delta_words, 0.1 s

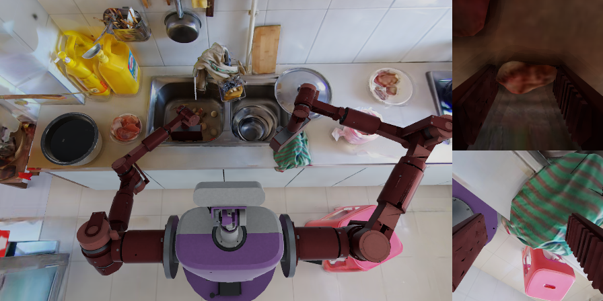R 234 1073 392, 0 100 0, 75 0 66, 59. L -217 1398 506, 0 98 -21, 100 0 1, 40. Camera 1221, -1 95 32, 100 1 0

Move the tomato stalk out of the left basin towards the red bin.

R right 0 close 1 L right 0 close 3
